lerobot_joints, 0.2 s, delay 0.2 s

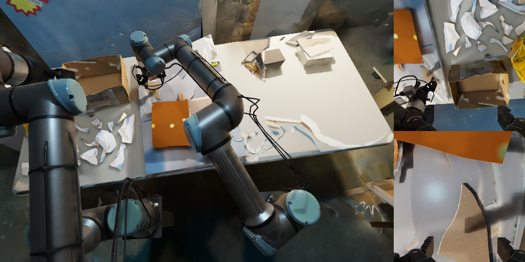R joints 121 -24 30 -94 -90 12, 673 265 67, -3 -1 -100, -33 94 0, 88. L joints 99 -114 104 -109 -95 7, 408 473 478, 49 -1 -87, 0 100 -1, 88. Camera -32 53 1023, 40 -1 -92, -5 -100 -2
{"right_j1.pos": 121.3, "right_j2.pos": -23.8, "right_j3.pos": 29.9, "right_j4.pos": -94.2, "right_j5.pos": -89.8, "right_j6.pos": 11.8, "right_grip.pos": 100, "left_j1.pos": 98.6, "left_j2.pos": -113.9, "left_j3.pos": 104.2, "left_j4.pos": -109.1, "left_j5.pos": -94.9, "left_j6.pos": 7.3, "left_grip.pos": 100}

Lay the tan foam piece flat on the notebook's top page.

{"right_j1.pos": 121.4, "right_j2.pos": -22.1, "right_j3.pos": 30.3, "right_j4.pos": -96.3, "right_j5.pos": -89.9, "right_j6.pos": 11.1, "right_grip.pos": 100, "left_j1.pos": 98.6, "left_j2.pos": -113.9, "left_j3.pos": 104.2, "left_j4.pos": -109.1, "left_j5.pos": -94.9, "left_j6.pos": 7.3, "left_grip.pos": 100}
